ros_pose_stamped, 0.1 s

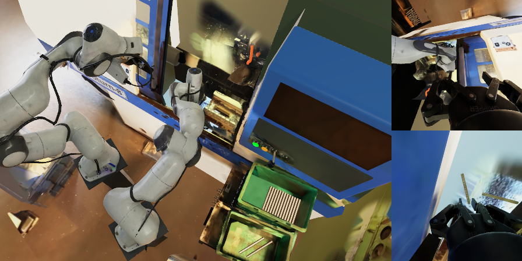R 572 198 -39, -16 -12 -98, 69 69 -20, 33. L 380 273 477, 43 7 -90, -21 98 -2, 88. Camera 135 -458 1417, 24 34 -91, 82 -58 0
right_pose: {position: {x: 0.5717, y: 0.1981, z: -0.0389}, orientation: {x: -0.382, y: -0.919, z: 0.087, w: 0.050}}
right_gripper: {position: 0.0333}
left_pose: {position: {x: 0.3804, y: 0.2728, z: 0.4770}, orientation: {x: -0.105, y: 0.968, z: 0.013, w: 0.226}}
left_gripper: {position: 0.0884}

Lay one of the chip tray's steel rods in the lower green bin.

right_pose: {position: {x: 0.5803, y: 0.1952, z: -0.0522}, orientation: {x: -0.387, y: -0.916, z: 0.099, w: 0.023}}
right_gripper: {position: 0.0336}
left_pose: {position: {x: 0.3805, y: 0.2727, z: 0.4771}, orientation: {x: -0.105, y: 0.968, z: 0.012, w: 0.226}}
left_gripper: {position: 0.0882}
